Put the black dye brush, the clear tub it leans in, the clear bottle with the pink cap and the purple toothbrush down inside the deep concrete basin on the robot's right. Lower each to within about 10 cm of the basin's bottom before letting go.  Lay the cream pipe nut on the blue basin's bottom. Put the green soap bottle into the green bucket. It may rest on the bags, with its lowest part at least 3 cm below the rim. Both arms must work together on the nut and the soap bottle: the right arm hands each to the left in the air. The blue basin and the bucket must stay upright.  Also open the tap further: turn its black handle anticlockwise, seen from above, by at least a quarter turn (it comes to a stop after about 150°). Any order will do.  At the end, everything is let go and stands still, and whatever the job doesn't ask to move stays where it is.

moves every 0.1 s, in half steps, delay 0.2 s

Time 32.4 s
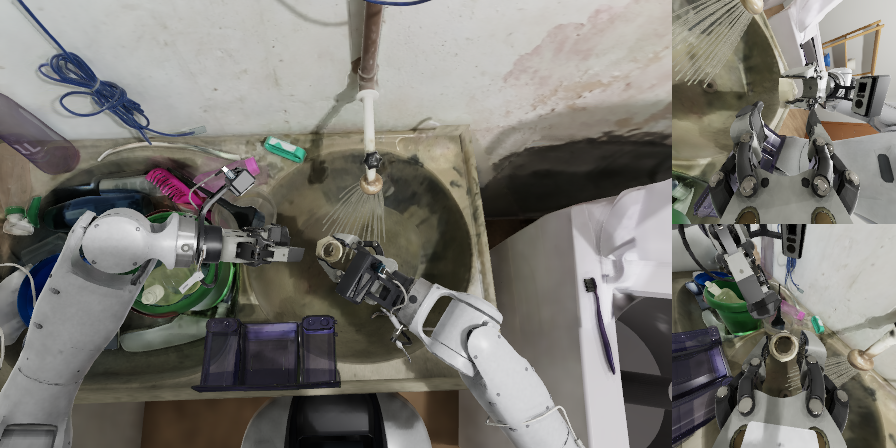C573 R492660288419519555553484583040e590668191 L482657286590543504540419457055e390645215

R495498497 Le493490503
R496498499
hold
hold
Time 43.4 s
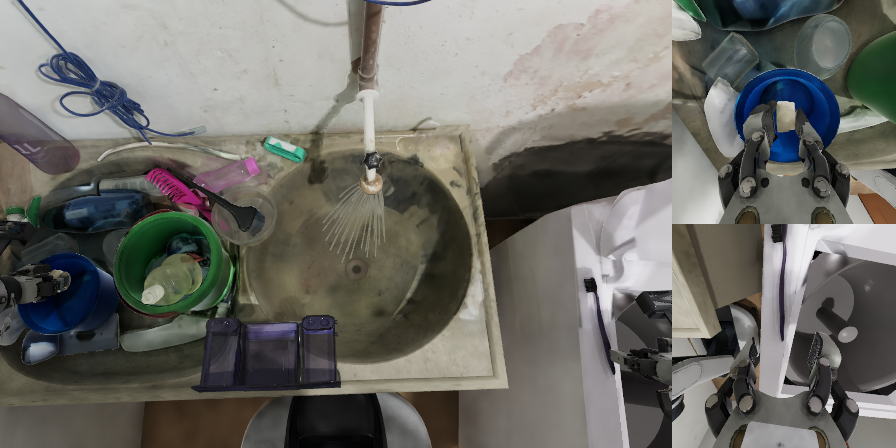C573 R630687245498598522600501504075e618618153 L360696282501594533600501492024e366601191

L504554499
L502546500
L500536500
L500530500
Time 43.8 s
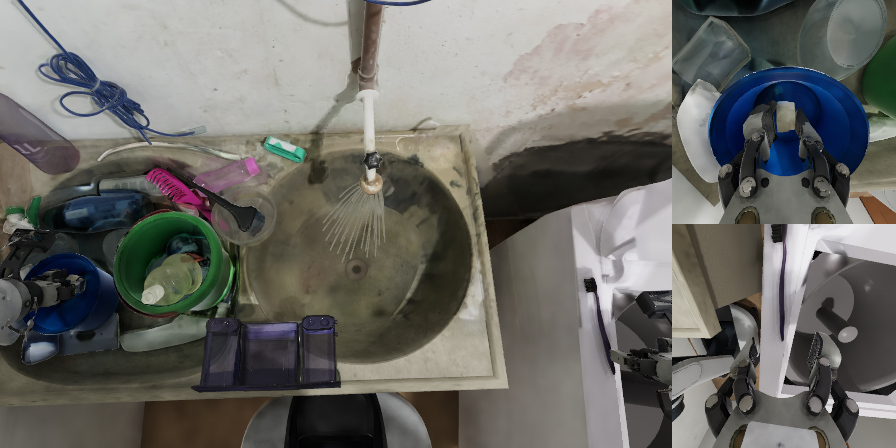C573 R630687245498598522600501504075e618618153 L360710282501594533600501492024e367611193

L500514502500500500519
L502504502500500500519
L500498502500500500515
hold
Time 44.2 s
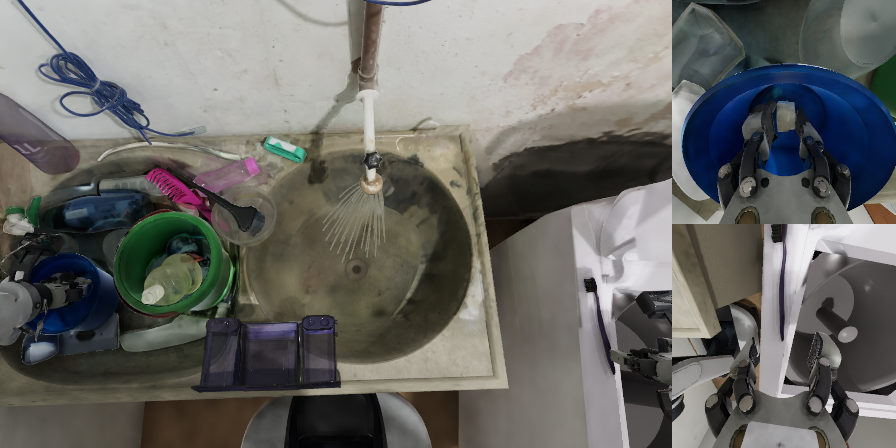C573 R630687245498598522600501504075e618618153 L360715282501595533600501492032e368615194

hold
hold
hold
L500476502
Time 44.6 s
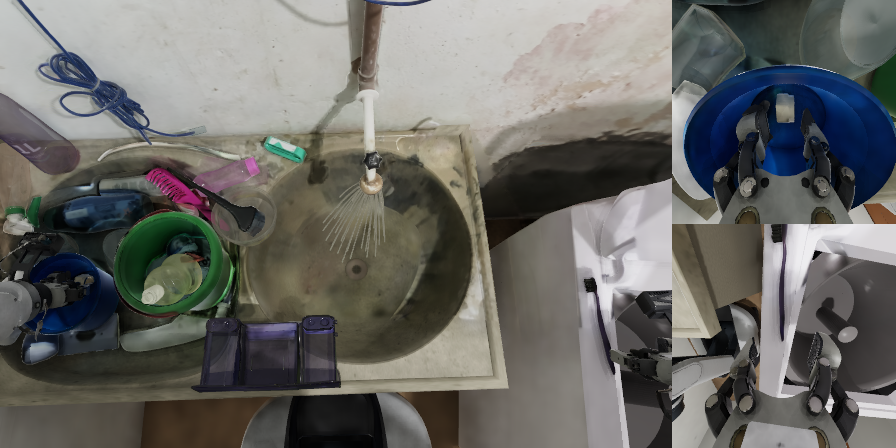C573 R630687245498598522600501504075e618618153 L360715282501595533600501492041e367614194

L500450500
L496422503
L498412500
L498408502
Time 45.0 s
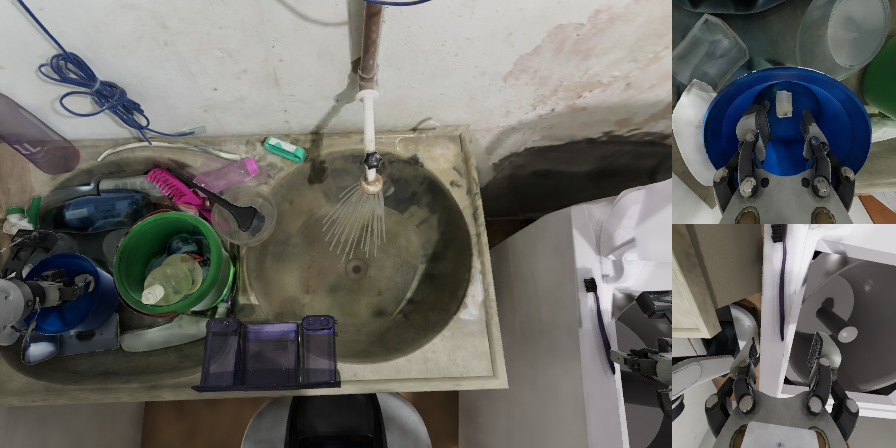C573 R630687245498598522600501504075e618618153 L360708282502595532600501493041e367610193

L498406502
L496404503
L496404503
L499444504
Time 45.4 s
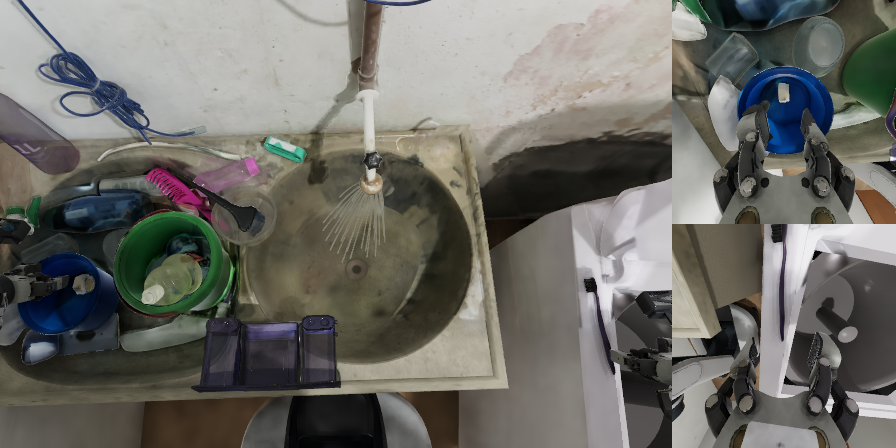C573 R630687245498598522600501504075e618618153 L360690282502595532600501493041e365598190

L499482504
hold
hold
hold
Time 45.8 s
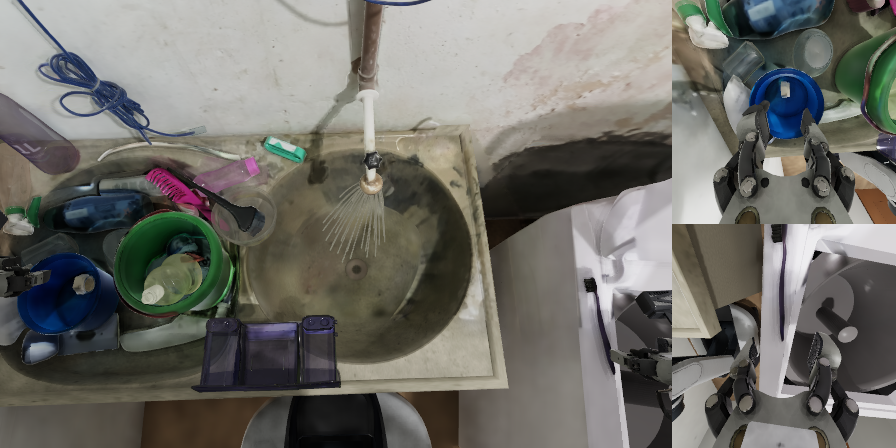C573 R630687245498598522600501504075e619618153 L360680282501595533600501493041e366591189

R496524501
R493546503
R491558504
R493558505
R495552507
R496544509
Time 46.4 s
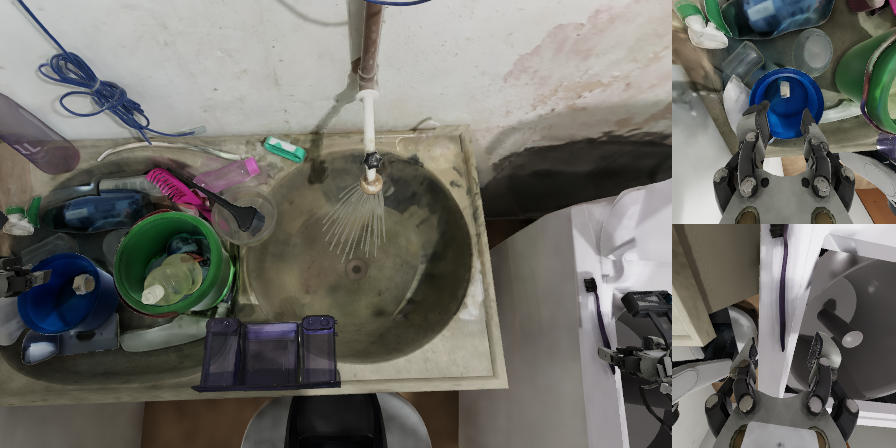C573 R629695246499597522600500504075e619618155 L360680282501595533600501492041e366591189

R497524507500500500460
R498508502500498500460
R498502502500498502460
R502504498498500500460
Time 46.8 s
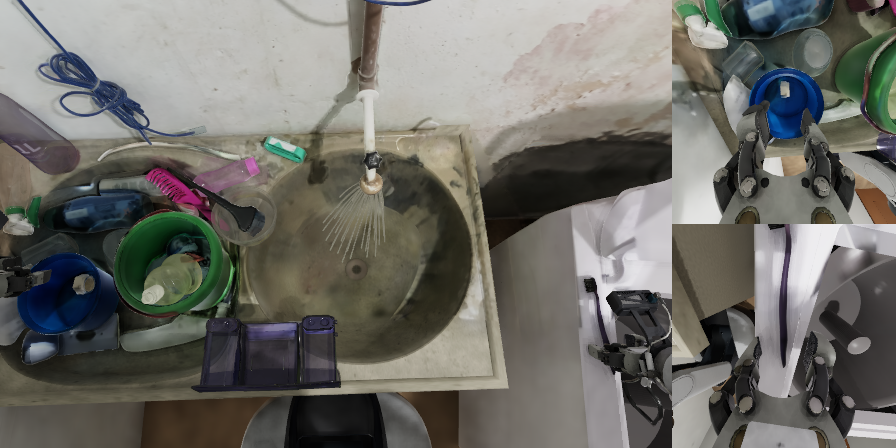C573 R629702247499598522600501504063e621618158 L360680282501595533600501492041e366591189

R500500498500502502468
R498500498500500502485
R498500498500500500492
R498500500500500500492
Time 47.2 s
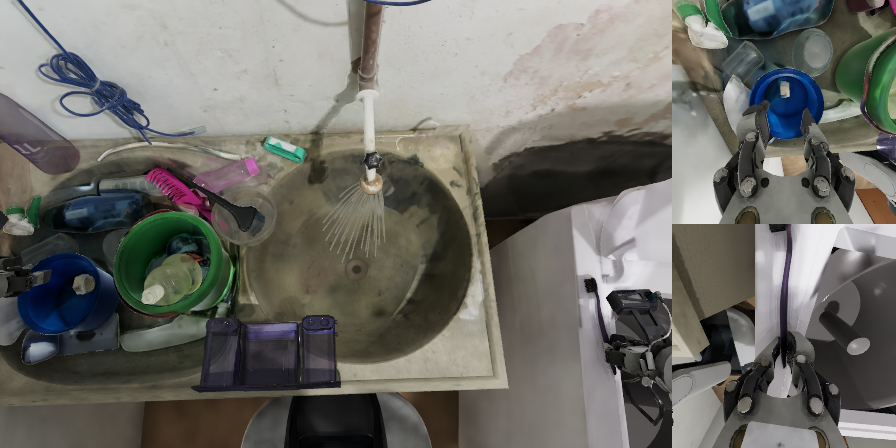C573 R629702247498598522600501504009e621618158 L360680282501595533600501492041e366591189

R498500500500500500492
R494484499
R492470500
R490456502
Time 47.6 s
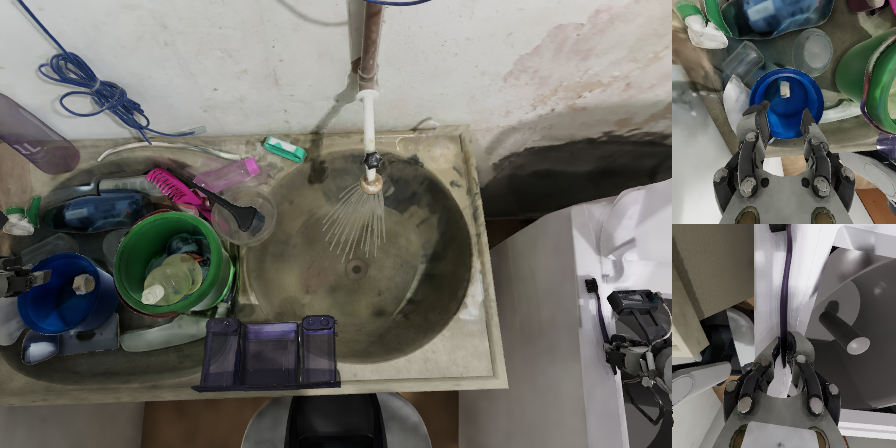C573 R629702247498598522600501504009e621618157 L360680282501595533600501492041e366591189

R490448502
R491444504
R491444504
R494466503
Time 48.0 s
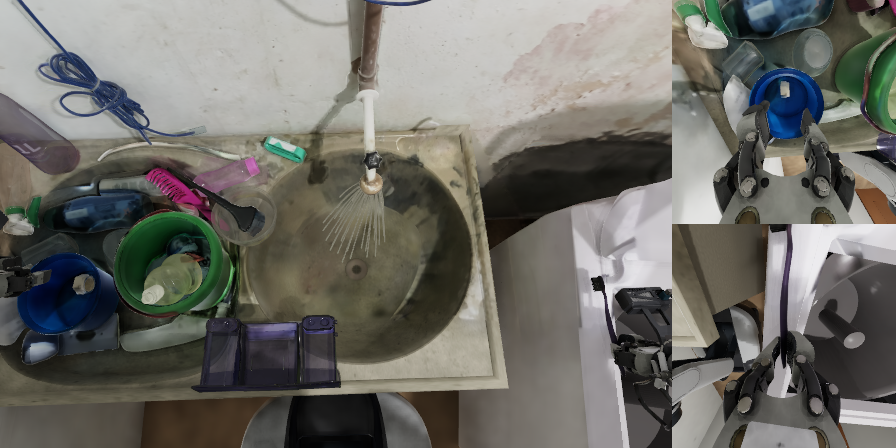C573 R627694247498598521600501504009e620618156 L360680282501595533600501492041e366591189

R496488503
hold
hold
hold
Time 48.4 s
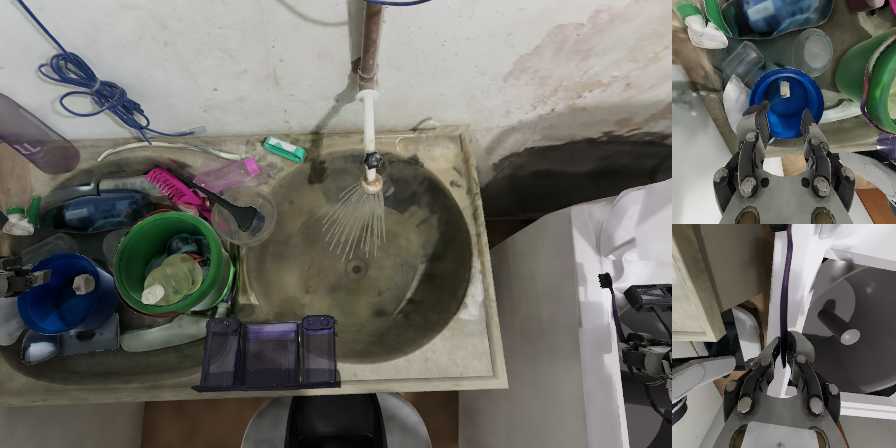C573 R626687247499598522600501504009e620618155 L360680282501595533600501492041e366591189

hold
R487498508511496502492 L517496505500502500493
R475496517519490503492 L536490509500504500493
R461496521527488503492 L548484515502508500495
R452494527531486504492 L550482517502508500500
R446496528532484506492 L557480520502508500500
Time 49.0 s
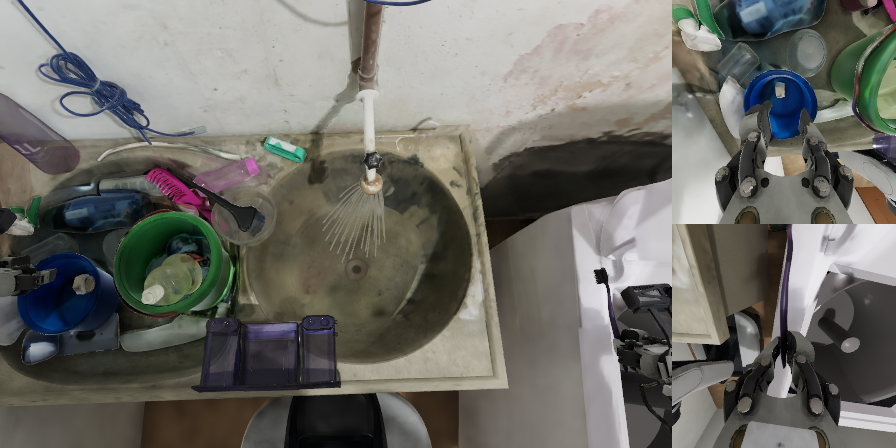C573 R623686250496595531600501509009e617619152 L364679283502595532600501490035e366592189

R444494529534484506492 L565478522504510499500
R440496529532484508492 L568478524504510499500
R436496530532484510492 L565480522502510500500
R435498533530486509492 L564480525502510500500
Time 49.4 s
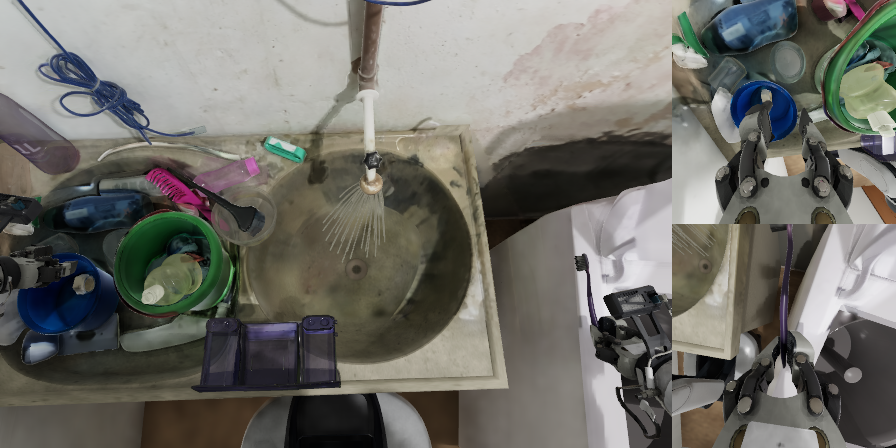C573 R613684256489586550598500520009e612622146 L374676286504594533599501485034e366595190

R435498531528486509492 L561482523504510499500
R449498522520490508492 L544486518504506497500
R451502521516492507492 L537488513502506498500
R440502529518490507492 L539488515
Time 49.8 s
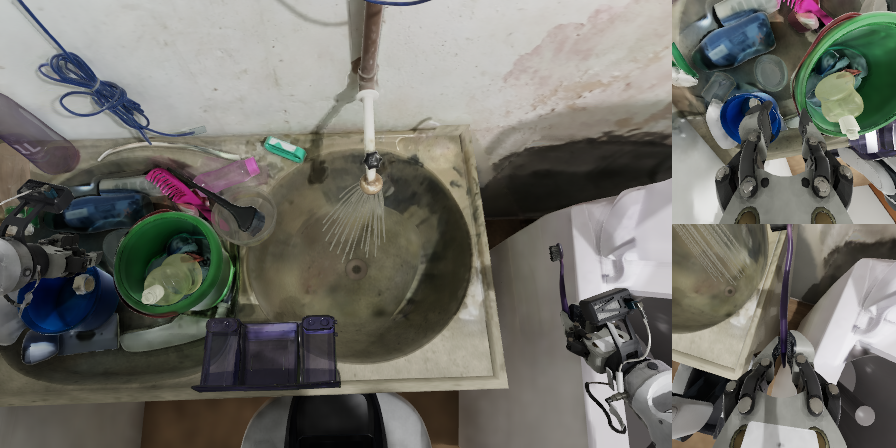C573 R599683264477570568595500532009e607627143 L388673290506594533597502477034e366603193

R433502531520488508492 L546488518502506500500
R431506531518490509492e492536514 L546488518502508500500
R431512531514492508492e493538520 L546488516502506500500
R433510533512492508492 L543490514502506498500
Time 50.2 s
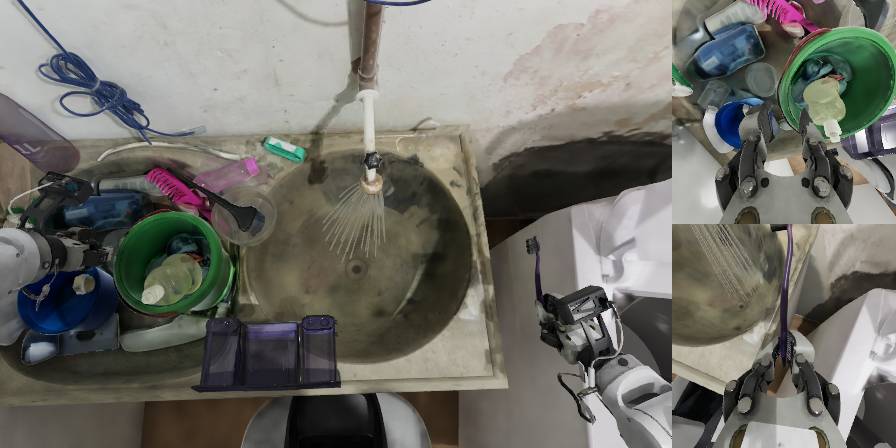C573 R588683269469559574592500538009e606631144 L396672292507594533596502473034e367608197

R457506520507494505492 L530492511
R457514518 L529494511502504500500
R446522524502498500492 L537494511502506500500
R430522527 L545492512500506500500
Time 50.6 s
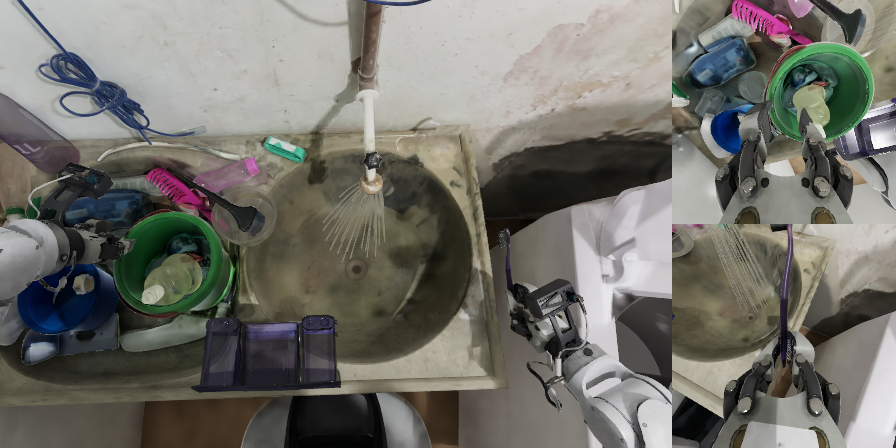C573 R577685275464553577591501541009e606637148 L403670295509594533595501470034e368613201

R455512519 L528494509
R459522518498498500492 L530494511502504498500e503496518
R451536523493502497492 L537496511502506500500e504496522
R439538524491502498492 L541494515502506500500
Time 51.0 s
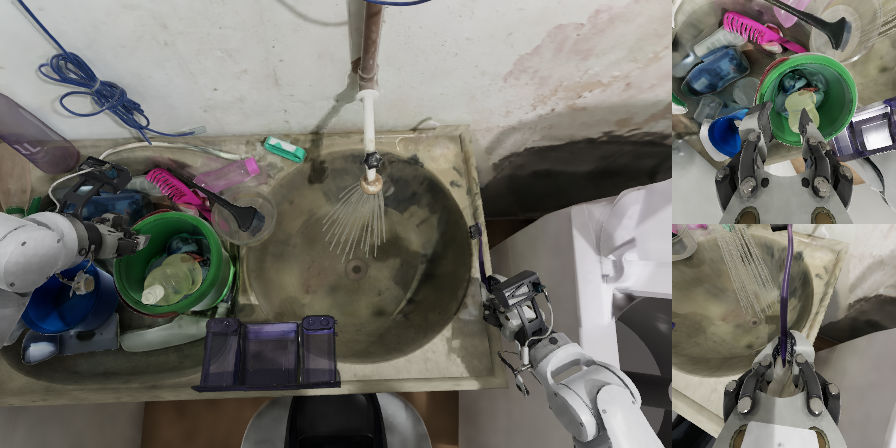C573 R567688279463552577591501543009e607642153 L410669296510594533594501467034e370617205

R459520518 L530496509
R463528517491500498492 L528496509500504500500
R461546518484506493492 L537498511500506502500
R449550522484506493492 L545496514502506500500e509496529
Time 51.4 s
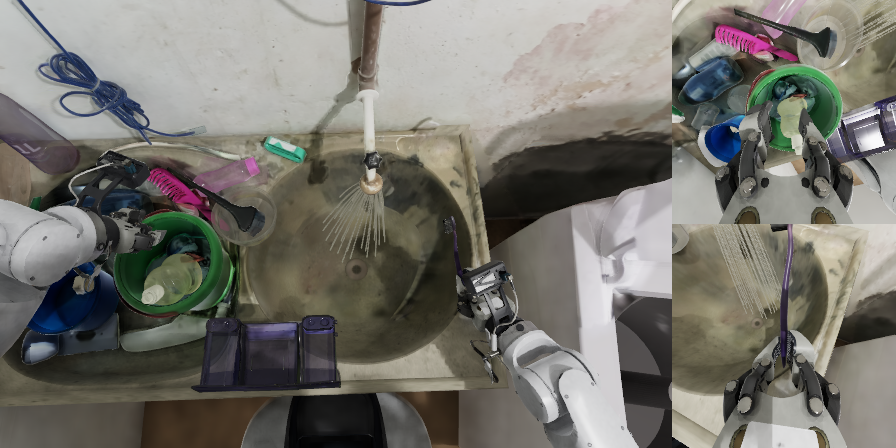C573 R558696283466558575591501540009e606649162 L417669299512594533593501463034e372618209

R462530515491502498492 L528498509e501484518
R468534514487504496492 L527498511502504500500
R470554516478508492492 L539500513500506500500
R463550517480508493492 L545502512
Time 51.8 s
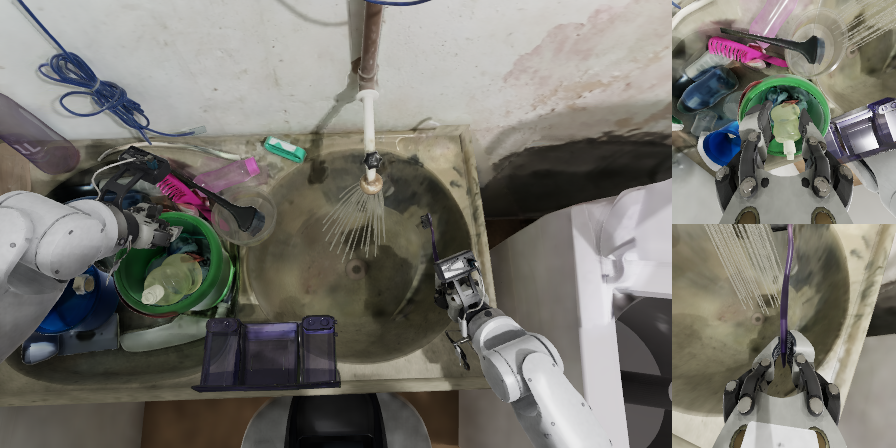C573 R551705286472567569593501536009e602657171 L424668301513594533592501460034e374618214

R466550516479508494492 L547504514502506500500
R466560514475510495492 L552506515502508500500e514494532
R474546515481508495492 L541506511e509486527
R476548513479506496492 L539506513500506500500
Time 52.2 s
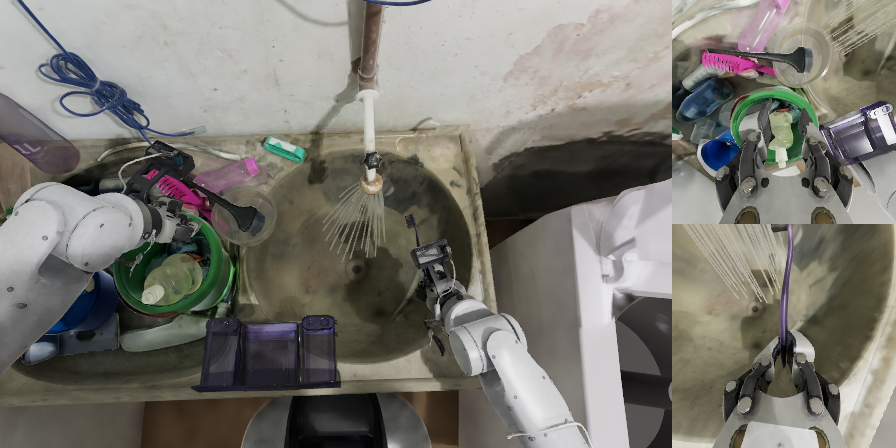C573 R545717288481579558596501530009e594664181 L434669303515593533590502456034e377620220

R480560512474510493492 L547510514502506500500
R480550512481508495492 L543510510502506500500
R479550510487504498492 L534514508500504500500
R483564509487504496492 L534518508500504500500e512490522
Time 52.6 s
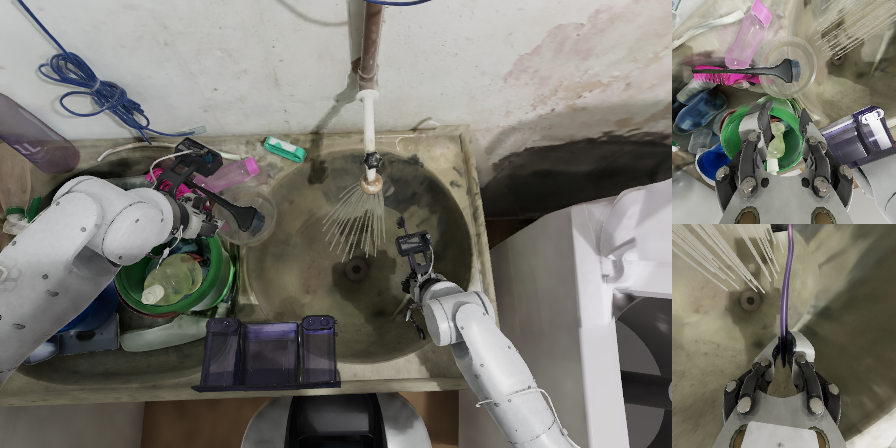C573 R541728290488589545597501523009e586669191 L443671305516593532588502452034e380620226

R481572508485506497492 L538520507500506498500e512488522
R487544507491504498492 L520512507
R489546506 L521516506502502500500
R491562506 L532524506502504500500
